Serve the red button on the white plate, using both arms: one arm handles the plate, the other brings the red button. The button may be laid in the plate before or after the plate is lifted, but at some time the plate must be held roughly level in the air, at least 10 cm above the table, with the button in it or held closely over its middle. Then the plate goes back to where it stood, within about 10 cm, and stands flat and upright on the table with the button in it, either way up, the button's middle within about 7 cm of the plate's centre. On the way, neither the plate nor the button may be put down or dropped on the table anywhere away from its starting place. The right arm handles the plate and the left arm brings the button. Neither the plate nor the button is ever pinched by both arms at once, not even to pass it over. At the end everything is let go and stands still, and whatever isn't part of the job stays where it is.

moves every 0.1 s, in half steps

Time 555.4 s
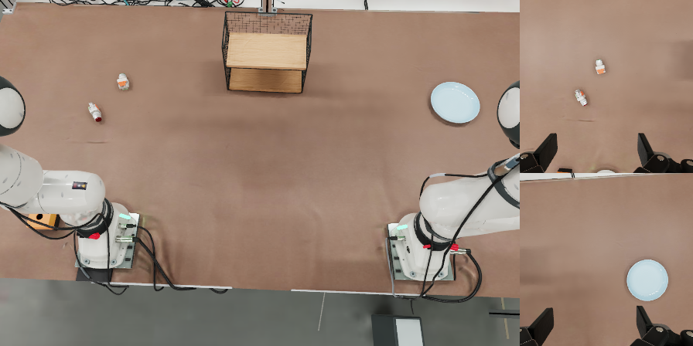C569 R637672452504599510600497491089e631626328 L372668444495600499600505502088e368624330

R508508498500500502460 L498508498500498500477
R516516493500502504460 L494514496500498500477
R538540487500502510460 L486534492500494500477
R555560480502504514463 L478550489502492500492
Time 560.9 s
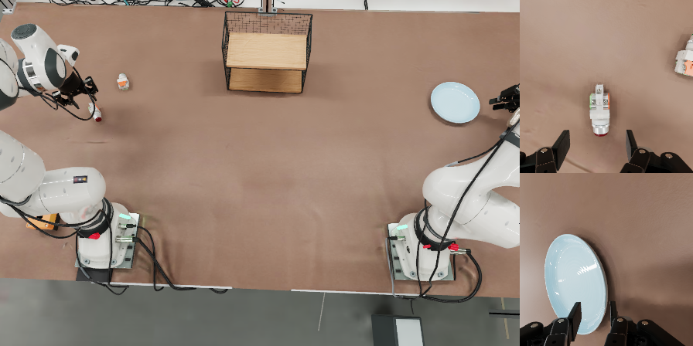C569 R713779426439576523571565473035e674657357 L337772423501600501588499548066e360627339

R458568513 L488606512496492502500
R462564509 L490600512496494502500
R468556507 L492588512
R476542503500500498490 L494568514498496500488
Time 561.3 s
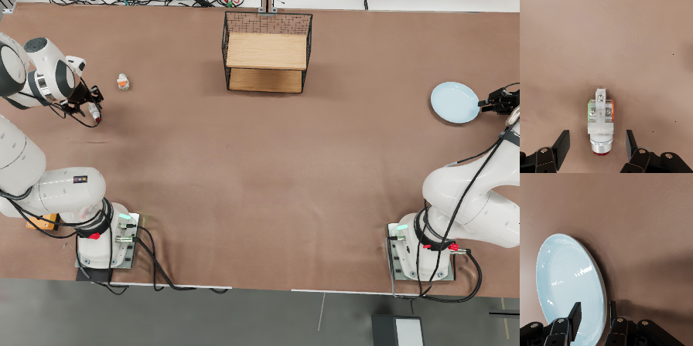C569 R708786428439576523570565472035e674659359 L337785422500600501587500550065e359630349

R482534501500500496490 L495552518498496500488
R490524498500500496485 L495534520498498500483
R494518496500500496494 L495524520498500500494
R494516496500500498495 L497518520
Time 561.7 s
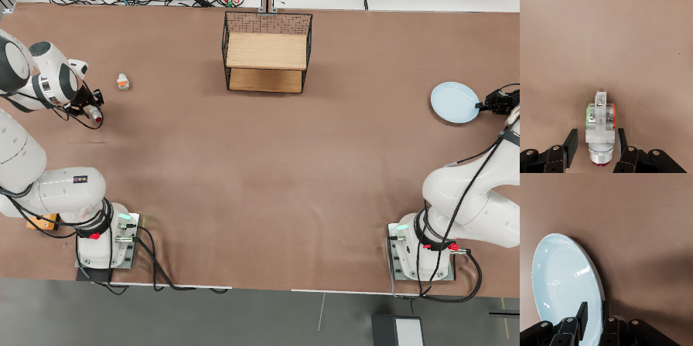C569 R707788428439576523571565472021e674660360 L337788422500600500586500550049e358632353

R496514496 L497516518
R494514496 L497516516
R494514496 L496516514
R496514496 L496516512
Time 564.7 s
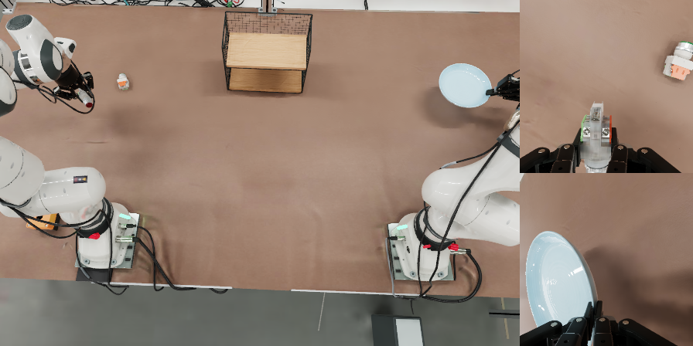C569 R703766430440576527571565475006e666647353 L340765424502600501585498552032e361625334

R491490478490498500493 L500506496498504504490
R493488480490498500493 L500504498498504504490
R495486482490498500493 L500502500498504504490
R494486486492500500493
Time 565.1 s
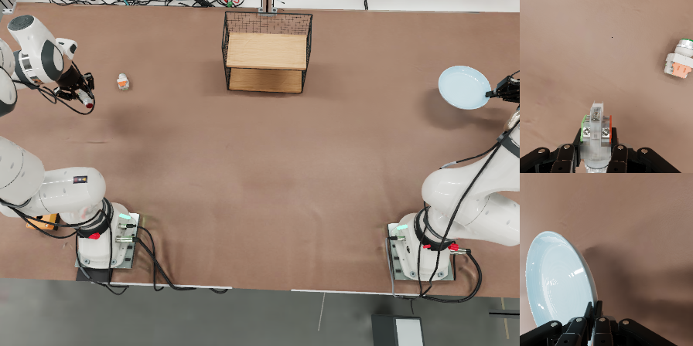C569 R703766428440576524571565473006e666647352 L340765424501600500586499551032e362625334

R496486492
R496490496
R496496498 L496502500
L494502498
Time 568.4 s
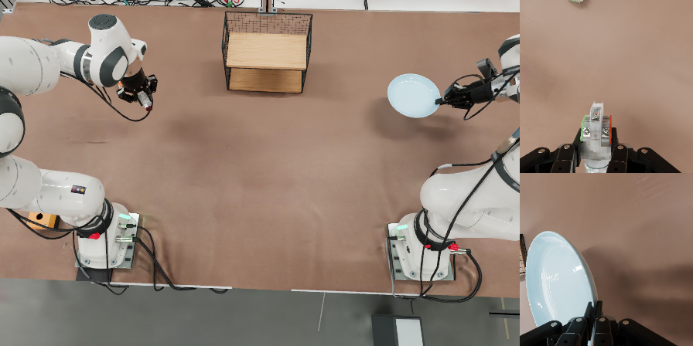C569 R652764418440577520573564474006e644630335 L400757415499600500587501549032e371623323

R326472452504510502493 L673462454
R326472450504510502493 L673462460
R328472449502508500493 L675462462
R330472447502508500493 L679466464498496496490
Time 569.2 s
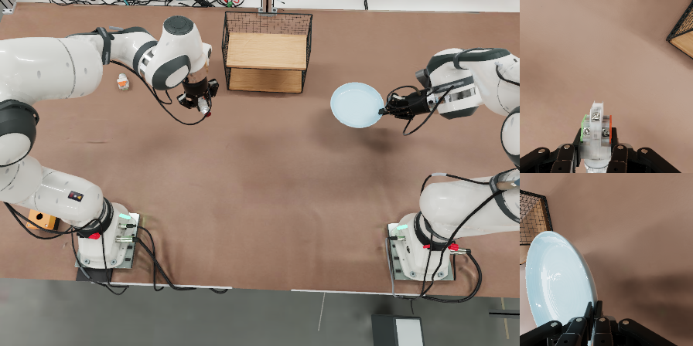C569 R599761406440577521573563474006e628624315 L453746403500600502587499550032e379625328

R344472439502508502493 L681482478
R344472439504506502493 L683480478
R346472439504506502493 L685480476
R348472437502506502493 L687478476
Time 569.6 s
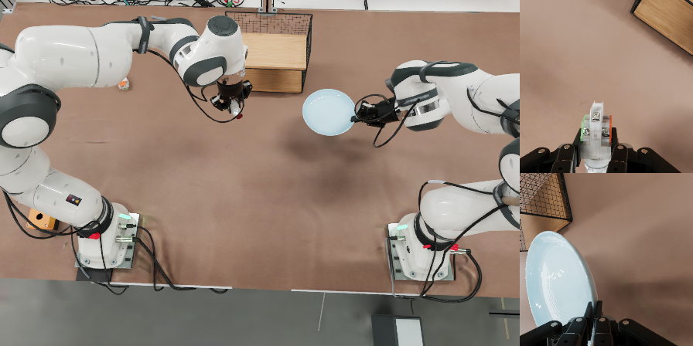C569 R577759399441578522573563474006e624624308 L476743400500600502587499550032e386628338

R350474437502506504493 L689478474
R358472443502506504493 L679480476
R366472452502508504493 L669480479
R385474466502508506493 L640494484
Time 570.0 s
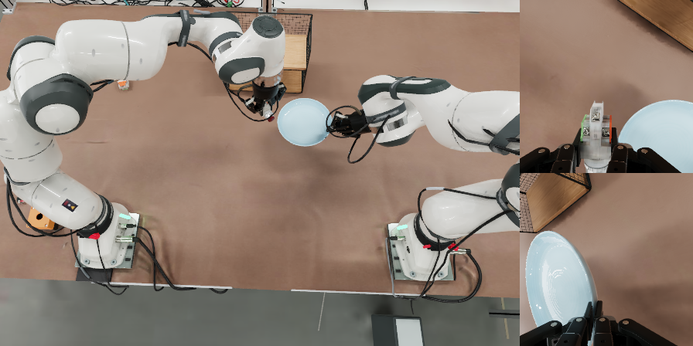C569 R553757388442578522574563475006e621624303 L504739395500600501587500550032e399637349

R401478473500508506493 L614508490
R427488482498506506493 L576536496
R448496490496506504493 L548558500
R468504499496508504493 L526564501
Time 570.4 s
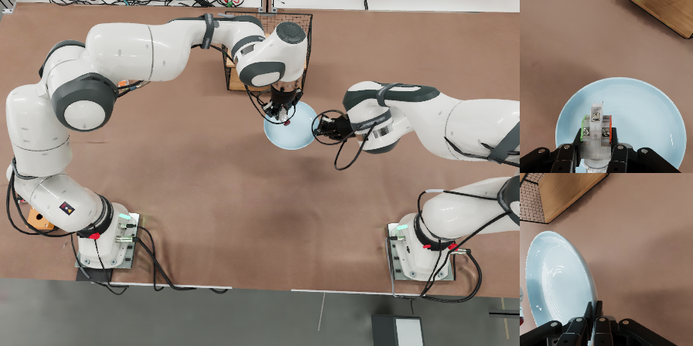C569 R543754384441577524573564476006e620624302 L515745394498600500586501550032e407645354

R478506503496508502493 L518560501
R484506503496506502493 L518544501
R486504502496504502493 L518530499
R486504502496504504493 L516514497
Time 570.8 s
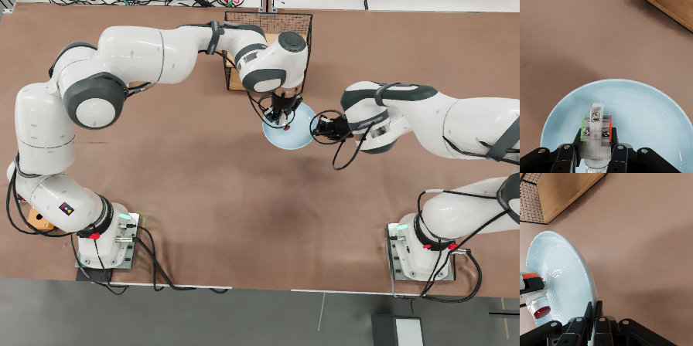C569 R542755384441577524573563475006e619624303 L515754394498600499586503550032e410648357

R486502502498504504493 L516502495
R488502502 L514496496
R492502502 L514494496
R498502504 L514494498
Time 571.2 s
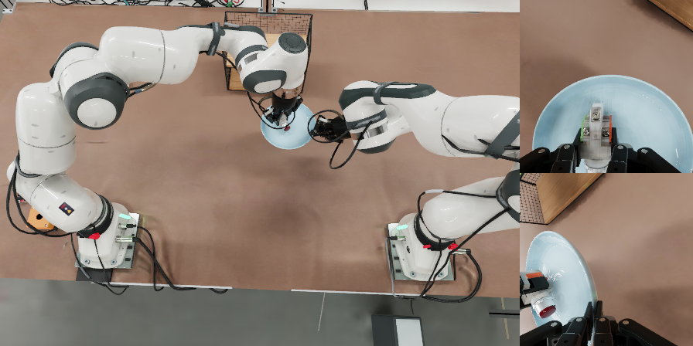C569 R541755384440577524572564472006e619624305 L515754394498600499586503550032e410649357

R500500504 L514494498
R502500504 L510496496
L506496496
L502498498
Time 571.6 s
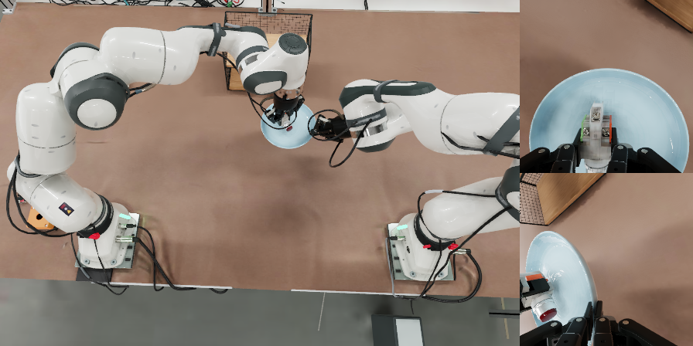C569 R541755385440577524571564473006e619624306 L517754394500600500586500551032e410649357

hold
hold
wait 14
L496500498500500500524
L498500498500500500524
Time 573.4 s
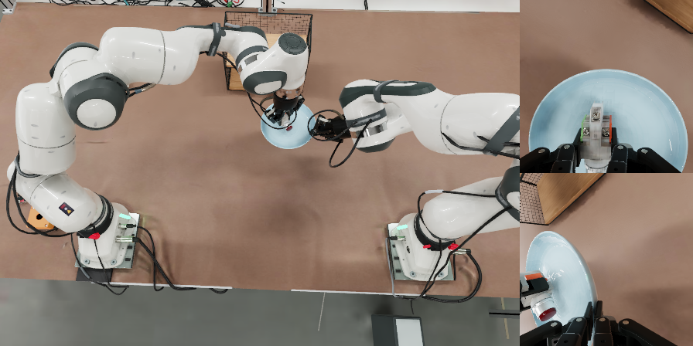C569 R541755384440577524572564473006e619624306 L517754394500600500586500551035e410648357

L498500498500500500523
L500500498500500500518
L500500500500500500505
hold
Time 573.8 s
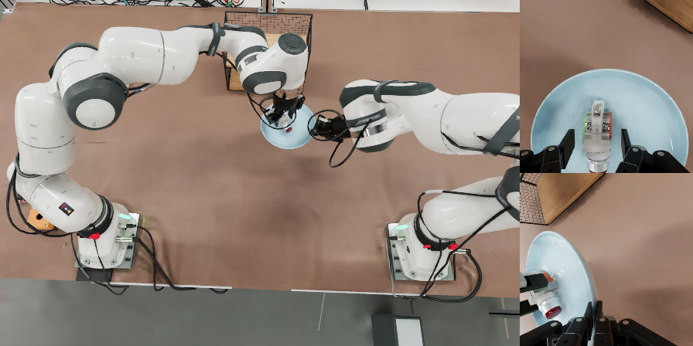C569 R541755384440577524572564473006e619624306 L517753394500600500586500551055e410648356

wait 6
L502488500
L502474500
L502438500
L500404500
R510498504 L480378499
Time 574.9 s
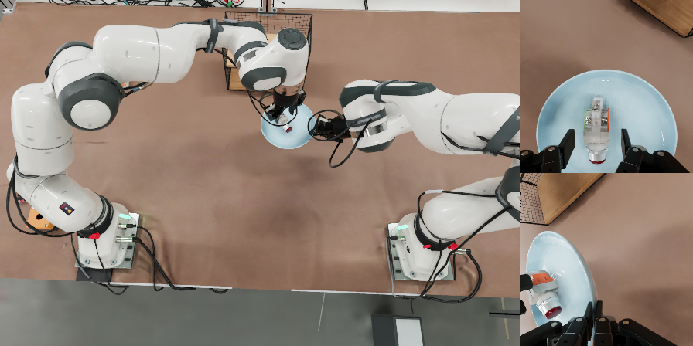C569 R541755384440577524572564473006e619624306 L517746395501600502586498551055e408645355

R518500507 L462364495
R543500517 L422378492494500502500
R565502526 L386396492492502500500
R597506537 L366424490492504502500
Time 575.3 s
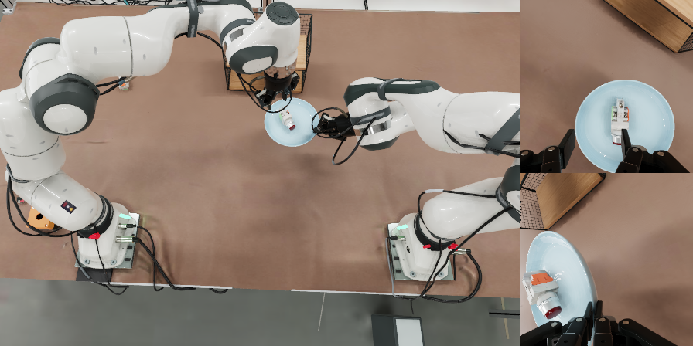C569 R545756387440576525571565472006e620624305 L508728396501600503585498553055e400637348

R619508542 L355442487492506502500
R646510547 L383460482494506502500
R662510549 L413470479494506500500
R672512549 L453480477494506498500
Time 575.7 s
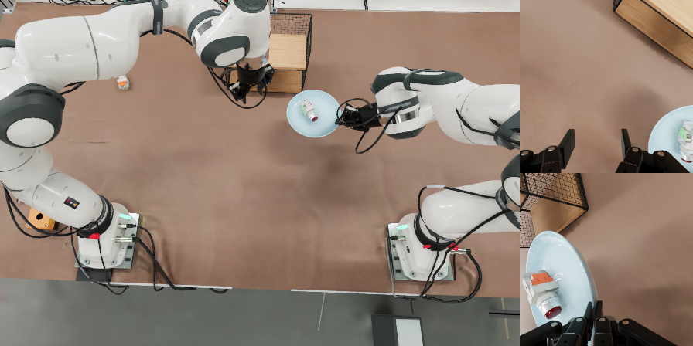C569 R566757396440576526571565472006e623624305 L491722396498600503585500553055e390629339

R676512546 L481488481492506496500
R675514542 L499492484492506496500
R673516540 L508494488492506494500
R673520536 L510492490492506494500
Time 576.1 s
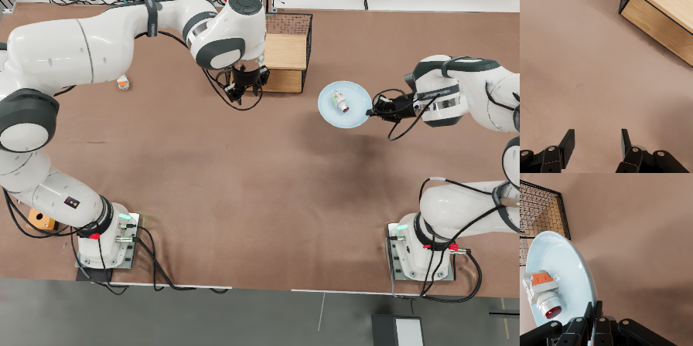C569 R590757404440576527571566473006e626623306 L488722395497600503585501553055e388628336

R671524537494496498493 L510490490492506494500
R673530540492496498493 L508490494494504494500
R676536546492496498493 L506490500
R680544546490496498493 L504492502
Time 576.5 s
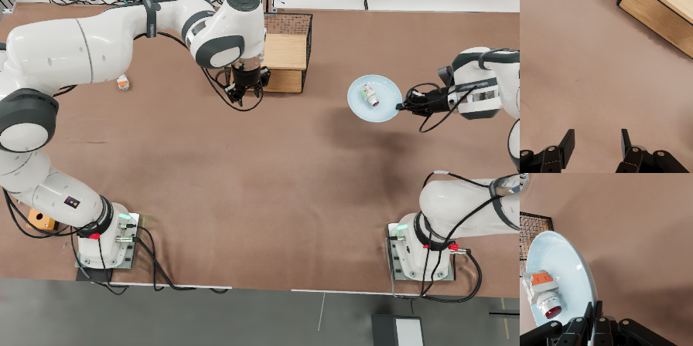C569 R619755410441575529571566474006e631623311 L489722394500600500586500551055e388628336

R684550544490496500493 L502494502
R687554542488494500493 L502496502
R689558540488494500493
R691558538488494498493
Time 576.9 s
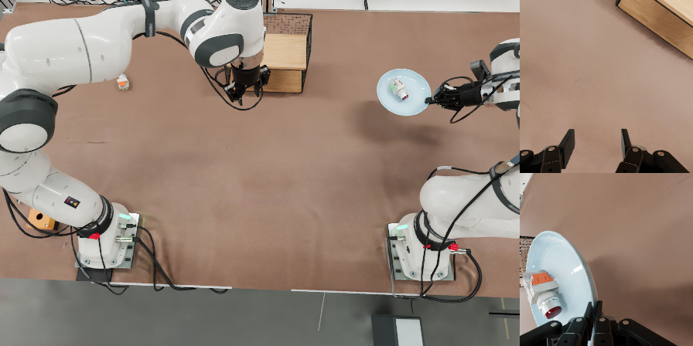C569 R645756416441575530570566474006e639625323 L489721394500600500586500551055e388628336

R693560534488494498493
R693560530488492498493
R693560528486492500493
R691562526486492500493
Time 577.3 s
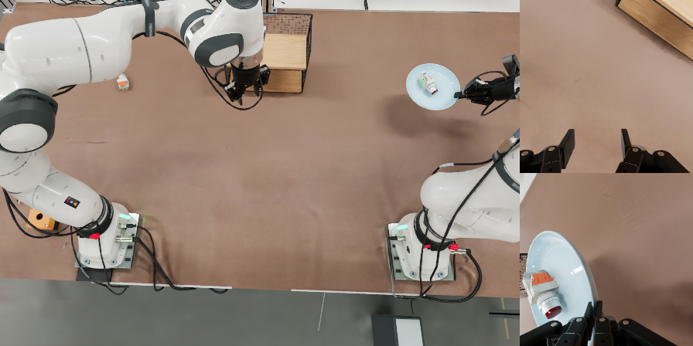C569 R672757422441575531570566474006e649631336 L489721394500600500586500551055e388628336

R691566524486492500493
R673570518486492498493
R656574513484492499493
R624590506484492499493
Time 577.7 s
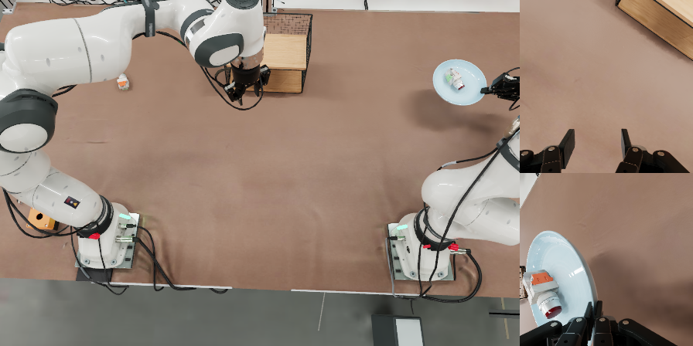C569 R696760428441575532570566474006e660639346 L489721394500600500586500551055e388628336

R598602501484490501493
R566624492484490501493
R544642485484492501493
R527646481486492500493
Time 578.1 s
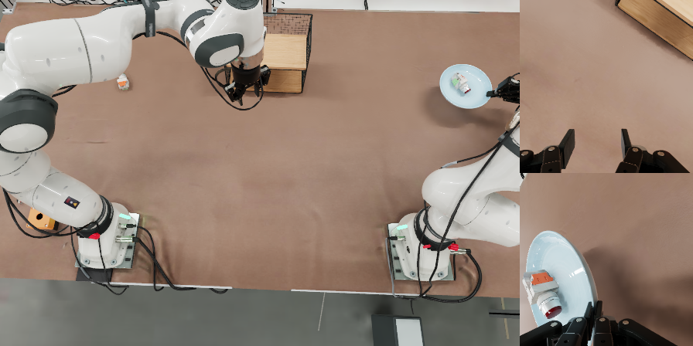C569 R705768430441575530571566474006e667647352 L489721394500600500586500551055e388628336

R517644483488494500493
R516624487490496500493
R514606492492498500493
R514586492494500500493
